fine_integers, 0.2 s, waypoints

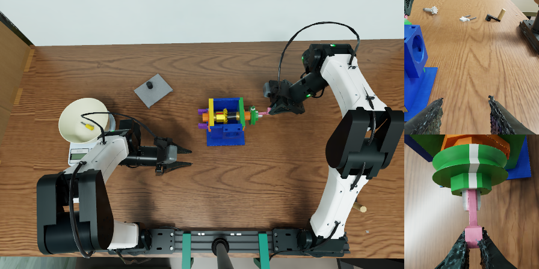R 396 -164 115, -17 58 -79, 98 2 -19, 9. L 235 106 134, 2 -96 -29, -100 -2 1, 30. Camera 68 33 799, 34 4 -94, 0 -100 -4
39610,-16380,11452,-18262,-17567,-3999,919,23485,10611,13363,14377,-14033,10649,3019

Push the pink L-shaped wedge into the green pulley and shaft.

39905,-16091,11305,-18184,-17096,-3320,0,23465,10606,13363,14376,-14031,10634,3013
